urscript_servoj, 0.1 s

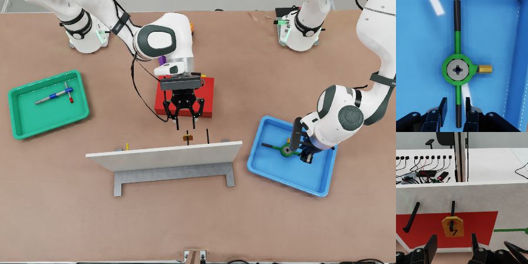R joints 18 25 36 -109 -94 133 114, 545 -17 235, 82 6 -57, 7 -100 0, 52. L joints 5 27 -14 -118 11 145 91, 588 444 52, 0 0 -100, -96 29 0, 30. Camera 850 35 1043, -33 -1 -94, 0 100 -1
servoj([0.3121, 0.4375, 0.6349, -1.9009, -1.6468, 2.3220, 1.9859]) # right
rq_move(107) # right
servoj([0.0948, 0.4703, -0.2494, -2.0652, 0.1897, 2.5227, 1.5853]) # left
rq_move(169) # left

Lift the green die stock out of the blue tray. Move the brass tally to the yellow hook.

servoj([0.3223, 0.4985, 0.6199, -1.8435, -1.6625, 2.3163, 1.9695]) # right
rq_move(108) # right
servoj([0.0878, 0.5074, -0.2375, -2.0661, 0.2072, 2.5604, 1.5670]) # left
rq_move(171) # left
